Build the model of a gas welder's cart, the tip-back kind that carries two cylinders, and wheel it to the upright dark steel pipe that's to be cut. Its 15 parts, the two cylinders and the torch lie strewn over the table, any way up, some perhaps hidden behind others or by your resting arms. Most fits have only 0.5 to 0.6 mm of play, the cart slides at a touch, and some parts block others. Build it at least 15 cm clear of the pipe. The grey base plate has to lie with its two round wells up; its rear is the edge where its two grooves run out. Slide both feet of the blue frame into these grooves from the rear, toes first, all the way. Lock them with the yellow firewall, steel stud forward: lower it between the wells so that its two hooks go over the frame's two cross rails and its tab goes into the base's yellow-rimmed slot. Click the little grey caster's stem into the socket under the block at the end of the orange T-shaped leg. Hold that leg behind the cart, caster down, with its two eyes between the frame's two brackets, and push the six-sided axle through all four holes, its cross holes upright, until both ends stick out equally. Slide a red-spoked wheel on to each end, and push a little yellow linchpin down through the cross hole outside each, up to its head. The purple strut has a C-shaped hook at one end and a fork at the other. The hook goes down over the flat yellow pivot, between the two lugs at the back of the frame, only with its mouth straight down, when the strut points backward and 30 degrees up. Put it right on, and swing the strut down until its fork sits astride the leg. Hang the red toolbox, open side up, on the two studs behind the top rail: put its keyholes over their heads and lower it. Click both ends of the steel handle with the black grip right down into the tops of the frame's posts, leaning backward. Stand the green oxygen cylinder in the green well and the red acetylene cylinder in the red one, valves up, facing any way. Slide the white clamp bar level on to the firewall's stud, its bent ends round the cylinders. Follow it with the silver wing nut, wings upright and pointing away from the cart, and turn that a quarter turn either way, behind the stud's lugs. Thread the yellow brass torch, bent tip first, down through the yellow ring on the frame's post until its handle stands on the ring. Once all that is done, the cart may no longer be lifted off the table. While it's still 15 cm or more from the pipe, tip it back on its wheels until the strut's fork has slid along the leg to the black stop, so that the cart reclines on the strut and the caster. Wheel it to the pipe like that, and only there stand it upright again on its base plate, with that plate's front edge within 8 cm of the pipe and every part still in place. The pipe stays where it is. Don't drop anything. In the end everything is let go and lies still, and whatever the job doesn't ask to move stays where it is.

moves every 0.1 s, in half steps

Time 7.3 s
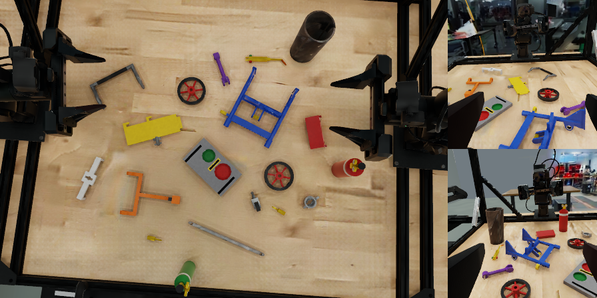C583 R445640297600500503503506400080 L548644288401506509509505599080

R511510491505504514500
R523518480510510529500
R528522476512512535500
R530524476510512535500
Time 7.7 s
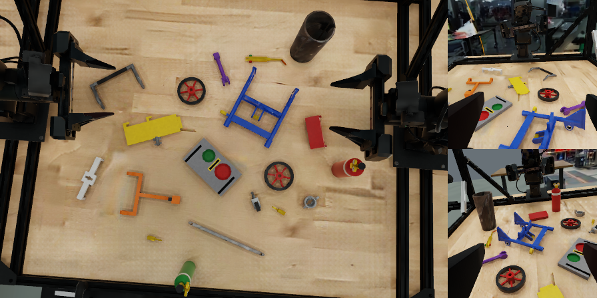C583 R450643293598519497495512401080 L548644288401506509509505599080

R534526474511514537500
R536524473513514537500
R536526473512514535500
R536530473512514535500
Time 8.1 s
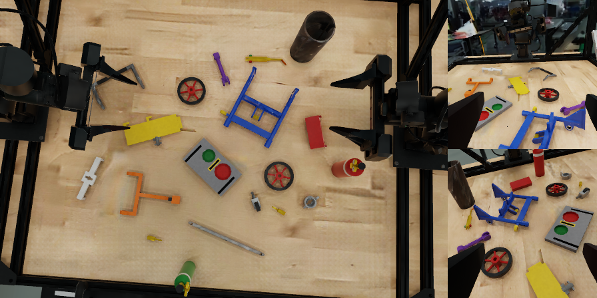C583 R457650288589545491481517403080 L548644288401506509509505599080

R538532471512514535500
R540532469512514535500
R540532469512514535500
R540532469512514535500
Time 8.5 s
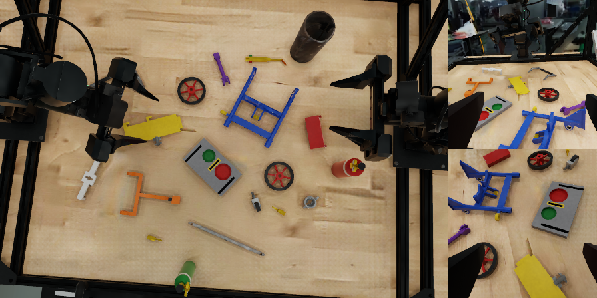C583 R465656281574566487467518407080 L548644288401506509509505599080

R540534469513514537500
R542534469512514535500
R542536469512514535500
R542534469512514535500
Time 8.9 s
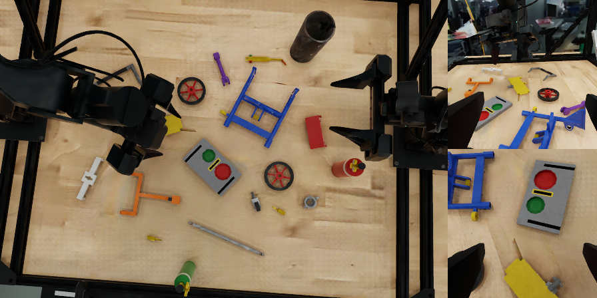C583 R473663275553583487453516413080 L548644288401506509509505599080

R542534469512514535500
R544532469512514535500
R544532467512514535500
R544530467512514535500
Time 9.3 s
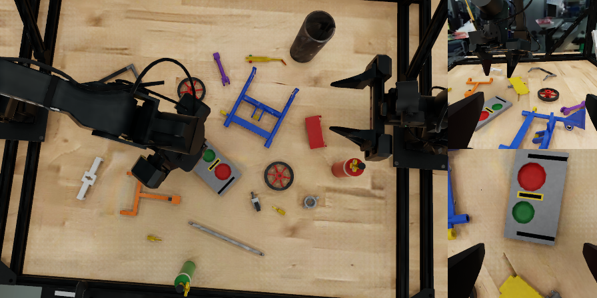C583 R482670268530595490442510419080 L548644288401506509509505599080

R542528469513514537500
R538526473510512533500
R525516484507508522500
R519514487507506518500
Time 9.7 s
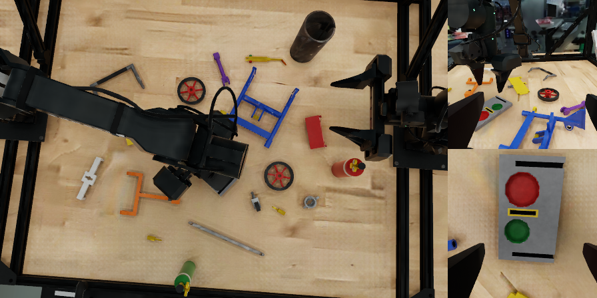C583 R489675264510599495434503425080 L548644288401506509509505599080

R521516487507506518500
R519516487505506518500
R513514491505506516500
R510514495503504508500
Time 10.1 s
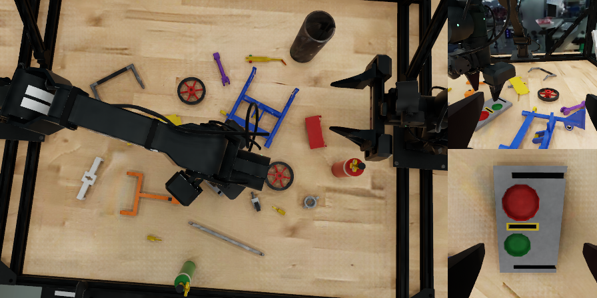C583 R492678261499600498431498427080 L548644288401506509509505599080

R502514500
R500514502
R500512500
R500512500
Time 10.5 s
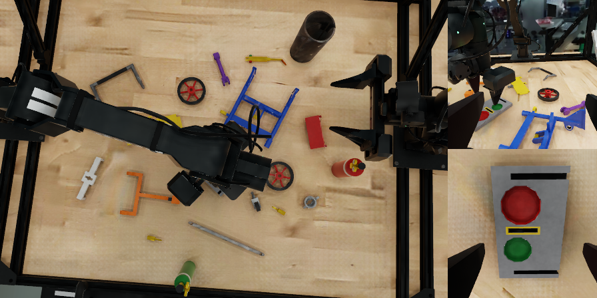C583 R492680261499600499431498428080 L548644288401506509509505599080

R498514500
R498514502
R500508502
hold
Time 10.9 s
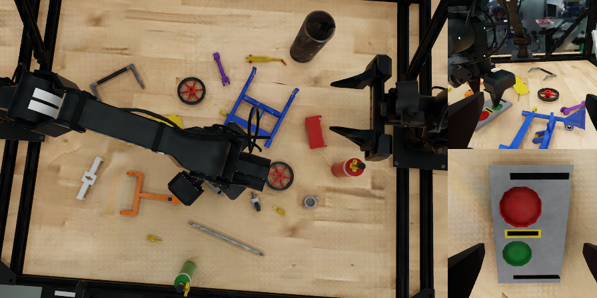C583 R492682261499600499431498428080 L548644288401506509509505599080

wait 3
R500514500
R502526500
R502528500
R502522500
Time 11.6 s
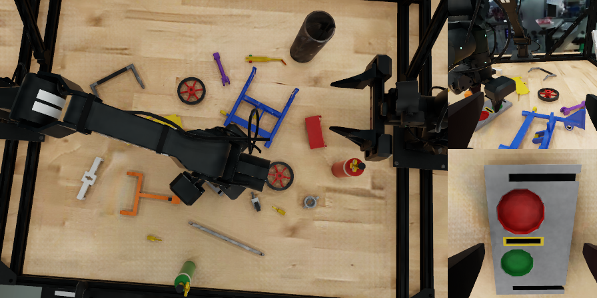C583 R493686261498600499431498428080 L548644288401506509509505599080

R502514500500500498500
R502512500
R500510500
R502510500
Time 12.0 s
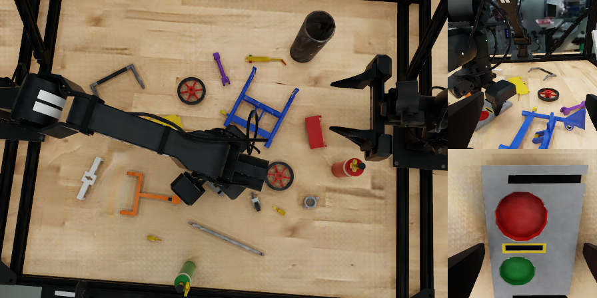C583 R493688261499600498431498428080 L548644288401506509509505599080

R502510500
R500510500
R500510500
R500506500
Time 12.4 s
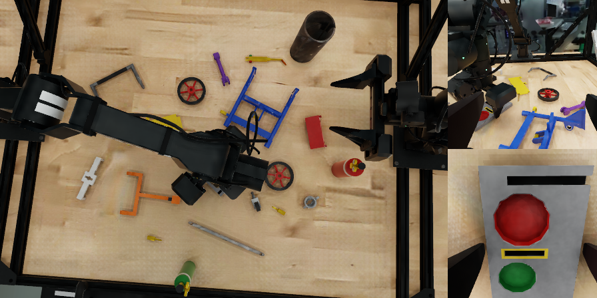C583 R493690261499600498431498428080 L548644288401506509509505599080

R500504500500500500460
R500502500500500500460
R500500500500500500460
R500500500500500500460
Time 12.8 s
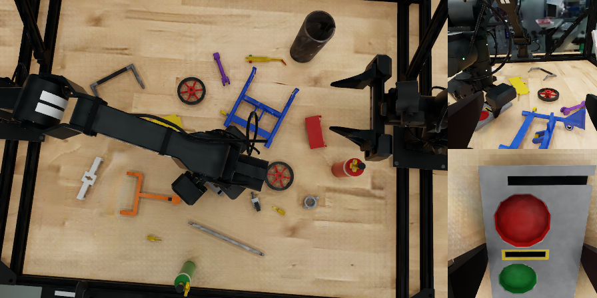C583 R493690261499600498431498428072 L548644288401506509509505599080

R500500500500500500460
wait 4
R498486500
R498470500
R478470503
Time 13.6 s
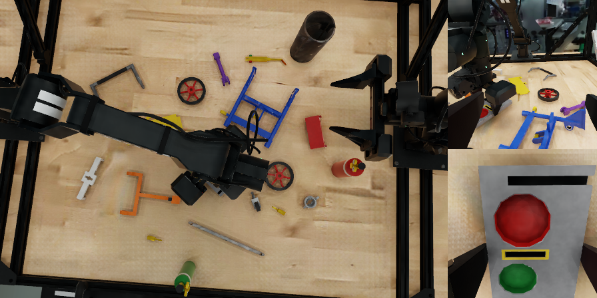C583 R493688261499600498431498428072 L548644288401506509509505599080

R466478508500498500490
R464488508
R472494506
R478500505502498500490
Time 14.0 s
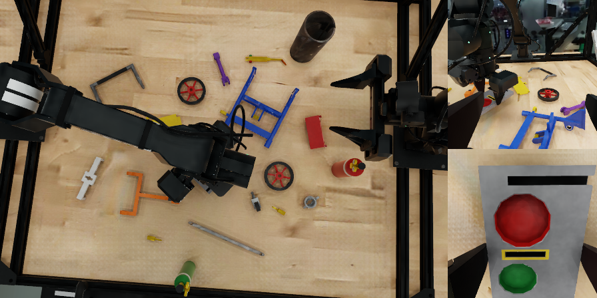C583 R486685263499600499431498427072 L548644288401506509509505599080

R480506503
R486504503
R494506502
R500508500
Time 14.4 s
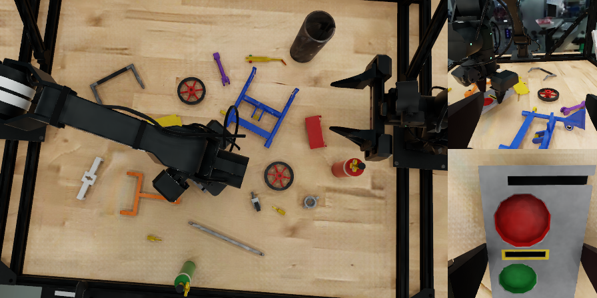C583 R484686263499600499432499427072 L548644288401506509509505599080

R500508500
R500510500
R500510500
R502510500
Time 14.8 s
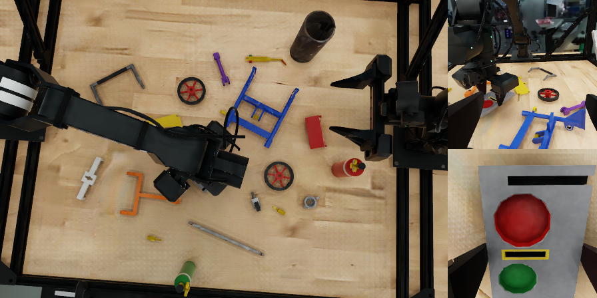C583 R484688263499600499432499427072 L548644288401506509509505599080

R500504500
hold
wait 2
R500504500
R500508500
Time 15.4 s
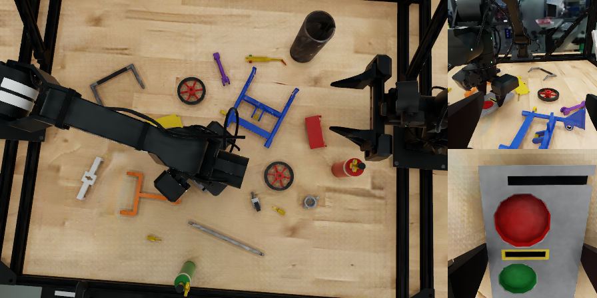C583 R484689263499600499432499427072 L548644288401506509509505599080

R498510500
R500510500
R500510500
R500506500
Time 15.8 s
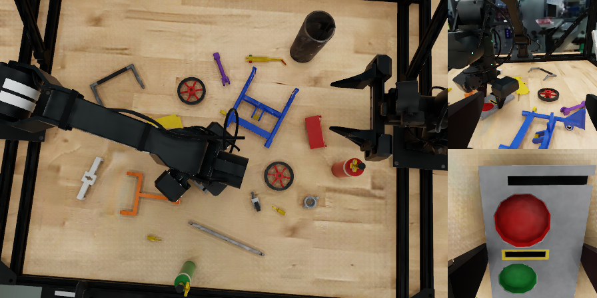C583 R484690263499600499432499427072 L548644288401506509509505599080

hold
hold
hold
R498502502500500500514 L494506496507492487460
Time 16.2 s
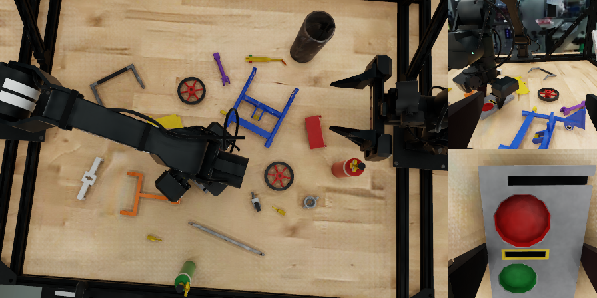C583 R484690263499600499432499427072 L548644288401507509509504599074

R498502500500500500509 L490510495514486477460
R498500500500500500508 L487512491518480471463
L487516493516480471482
L486518495516480471493
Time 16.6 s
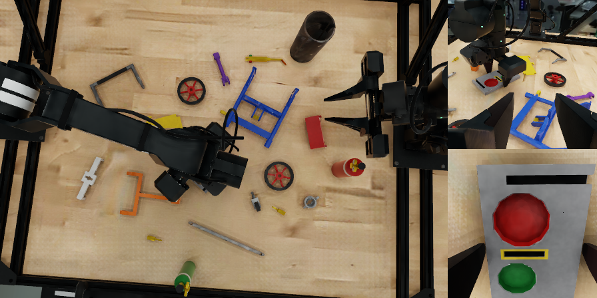C583 R484690263499600499432499427079 L546647286403526498496493600031

L486518495516478473500
R500482500 L486520495514478473500
R500462500 L486522495514478471500
R501440492504500494460 L486522497514478473500
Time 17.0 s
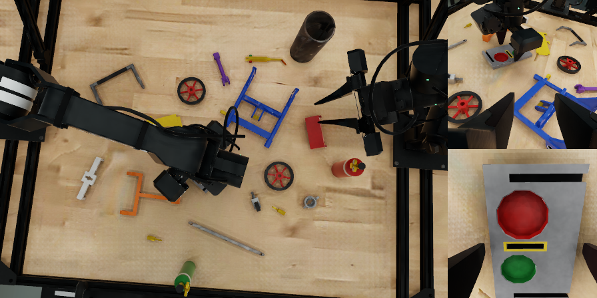C583 R484688263499600499432499427079 L543650285410542489481486597031

R497428486507500487460 L486522499514478473500
R497448490505500490460 L490514499509486483500
R493452484509500485475 L490512499509486485500
R490442477514498477487 L488520501509484479500
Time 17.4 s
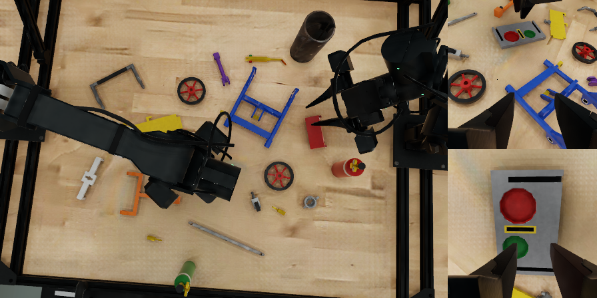C583 R482676260508600506432510427024 L540655285421559481466483592031

R490448477513498479500 L490516501509484483500
R491448479511498479500 L492516501509486483500
R489440479514498477500 L490520499511484479500
R489446479513500481500 L490516501509486483500
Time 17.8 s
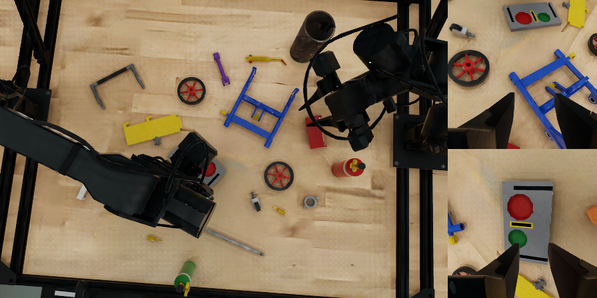C583 R481666256521597515435525429023 L539658285431568478455482587031

R489446479511500479500 L490518501509484483500
R486438477512498477500 L490520501511482479500
R488444477513500479500 L492516501509484483500
R488442477511498479500 L492518501509486483500
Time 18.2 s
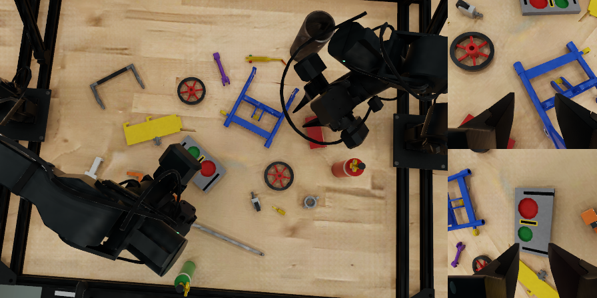C583 R478656251534591523440540431023 L537662285442578475442483580031

R488434477512498477500 L490522503511484479500
R487442479511498479500 L492518501511486483500
R487442479513498479500 L492518503509484483500
R486436477514498477500 L492520501511482479500
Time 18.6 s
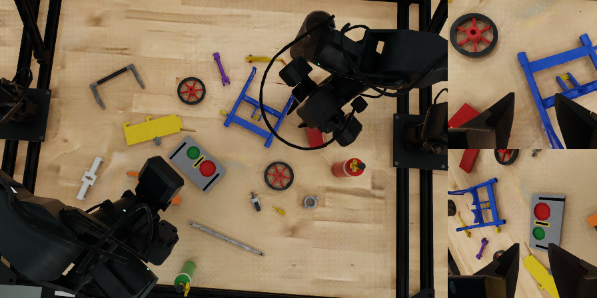C583 R476643246548582533447556436023 L535666285457587475431486571031

R488444477511500479500 L494516500509484483500
R487446479511500479500 L492518503511484481500
R487444479512500477500 L490520503513482479500
R489456483509500483500 L492516501511486483500
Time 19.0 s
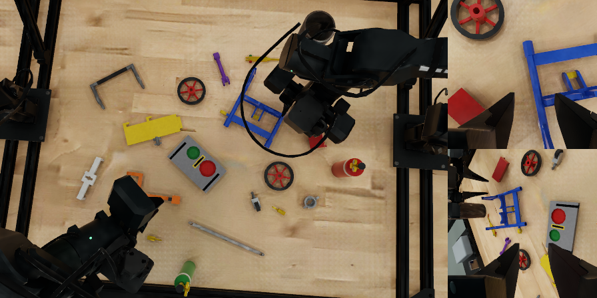C583 R473634242558572539455568442023 L534669286470593478423490563031

R491466487507500487500 L492518503511486483500
R493468488507500487500 L492520503513482479500
R493476490505500490500 L494514500509484485500
R498490496 L494516502509486485500
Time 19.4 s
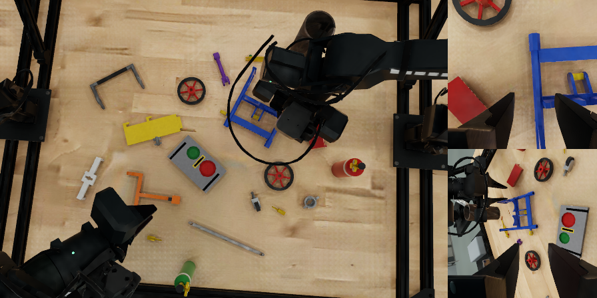C583 R472628240564565542461574446023 L532672286483597482415495553031

L492520501511484483500
L492518501511486485500
R500496500 L496516500505492492500
R500496500 L498514498
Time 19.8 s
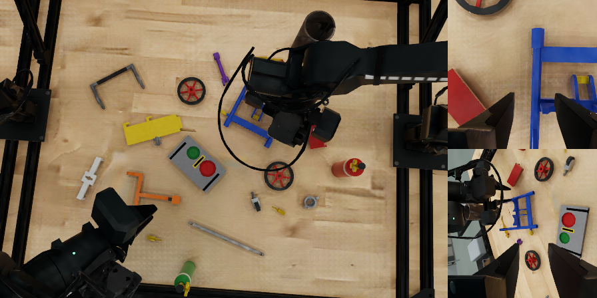C583 R472628240564564543461574446023 L531676286493599487411500546031

L498512498
L500510500
L500510498
L500512498
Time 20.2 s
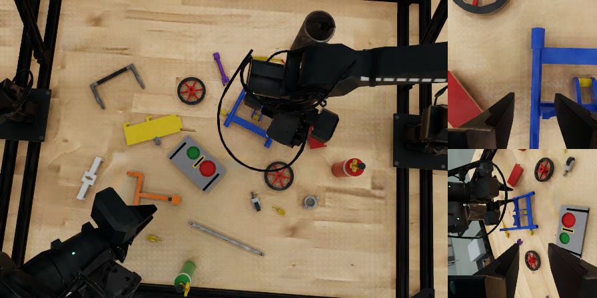C583 R472628240564564542461574445023 L531678286493599487411500545031

L500512498
L500508500
hold
hold
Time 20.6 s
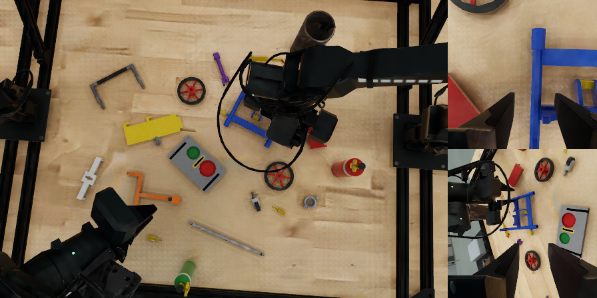C583 R472628240564564542461574445023 L531679286493599487411500545031

hold
L498514498
L496526496500502502500
L496530496
L496524496
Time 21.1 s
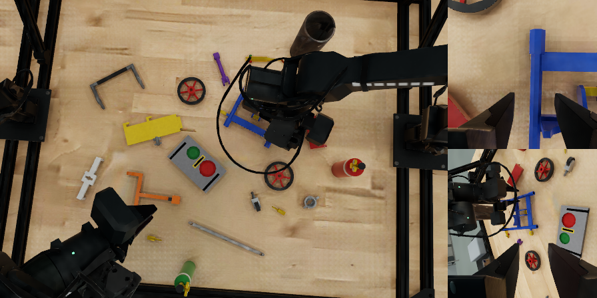C583 R472628240564564542461574445023 L530683285492599487411499546031

L498516498
L498512498
L498512498
L498512500
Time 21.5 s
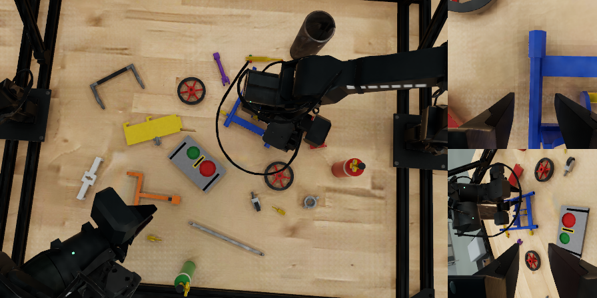C583 R472628240564564542461574445023 L530686285492599487411499546031

L500510500
L500510500
L500512498
L498510498
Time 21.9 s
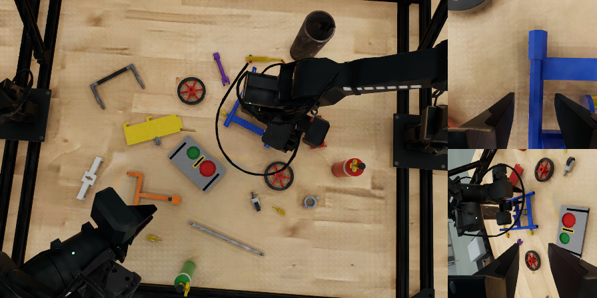C583 R472628240564564542461574445023 L529688285492599487411499546031

L500504498500500502469
L500500500500500502469
L500500500500500500482
L500500500500500500491
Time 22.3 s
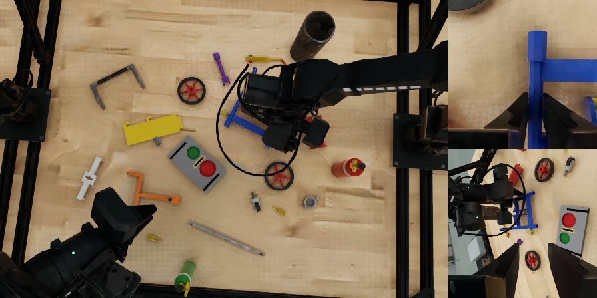C583 R472628240564564542461574445023 L530688285492599487411499546010

L500500500500500500491
L500500500500500500491
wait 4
R511512507 L498482496498500500491
R523522516 L495464492496500502491
R531530520 L480452477487502509491
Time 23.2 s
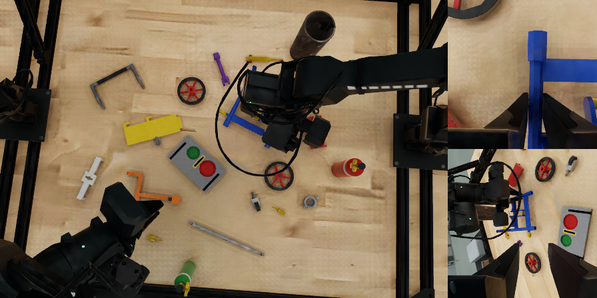C583 R475631242564565542461574445023 L529684283491598485411499546010

R531530520 L471454458479504511491
R525524516 L469462462481504511491
R519518513 L469464462481504511491
R517516511 L467460458477504514491
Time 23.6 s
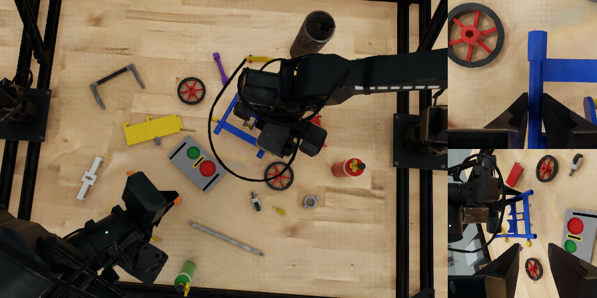C583 R480636245564565542461574445023 L523676276482594472413498549010

R515516509 L465458456479502513491
R508510505 L465458456479504513491
L463456454477504514491
L465456456477504514491
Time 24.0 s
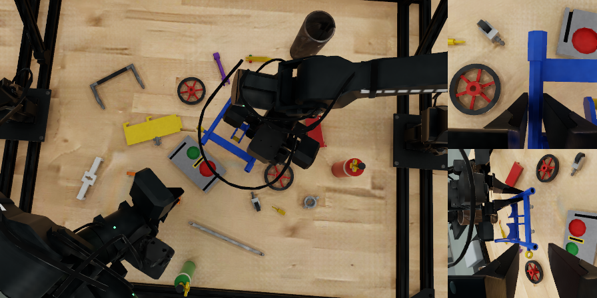C583 R481637246564565542461574445023 L515668267473587458415498552010

L465456456479504513491
L463454454479504513491
L465454454479504513491
L465454456477504514491
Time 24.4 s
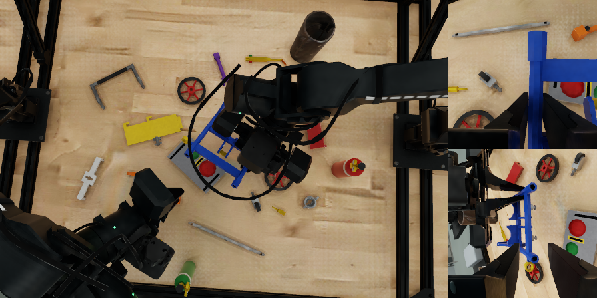C583 R481637246564565542461574445023 L508660258464577447417499555010

L465454454477504516491
L467454458479502513491
L471460464481502511491
L476468472483502509491
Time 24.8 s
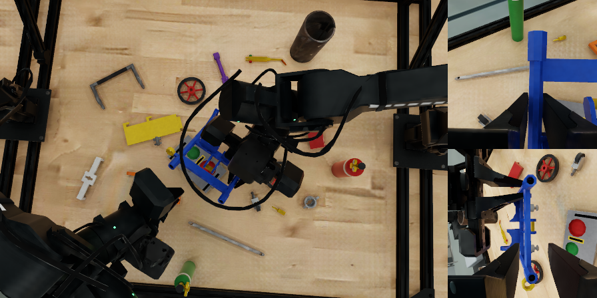C583 R481637246564565542461574445023 L503652251457567439418499557010

L480476475486500507491
L487480479490500505491
L489484485492500505491
L491488489494502504491
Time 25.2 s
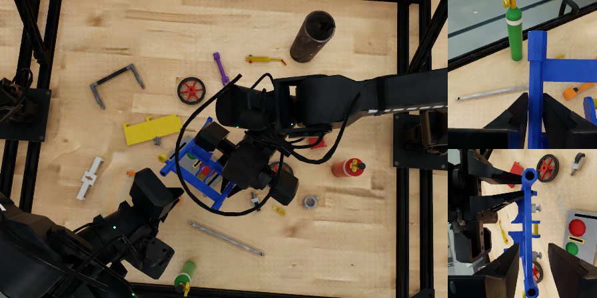C583 R481637246564565542461574445023 L499648247454559434418500558010

L491488491496502504491
L493492492496500502491
L493492492
L493492492496500502491
